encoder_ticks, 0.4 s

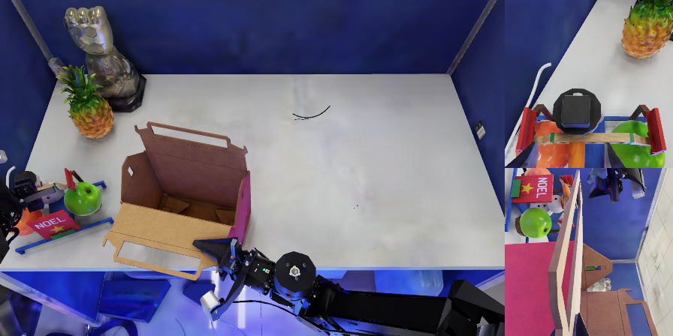R joints 56 90 33 58 -6 -88, 246 70 197, 49 87 -2, 6 -1 100, 3. L joints 17 70 57 -20 -1 -1, 372 419 211, 77 24 -59, 30 -95 1, 42. Camera 4 -4 846, 52 -4 -85, -7 -100 0
2680,3068,2418,2703,1982,1045,3,2238,2848,2694,1819,2038,2038,42

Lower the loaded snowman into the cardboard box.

2698,3081,2405,2739,1993,1032,0,2238,2848,2695,1819,2038,2038,42
